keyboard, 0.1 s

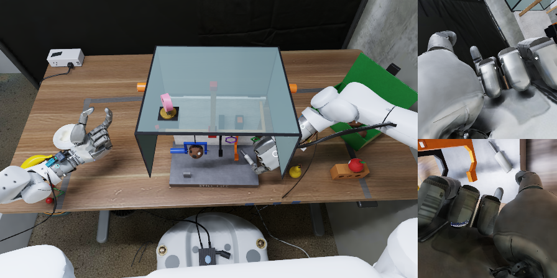R 170 787 380, -29 86 42, 86 3 52, 29, tips -62 -145 230, -60 -184 230, -28 -145 132, -7 -147 129, 13 -153 122. L -323 627 471, 45 -83 33, 79 54 29, 30, tips -67 148 218, -68 188 219, -33 152 123, -12 153 120, 8 160 113. Camera 868, 0 86 51, 100 0 0

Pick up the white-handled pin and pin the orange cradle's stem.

R> a2 f1 w1 q1 l1 x1
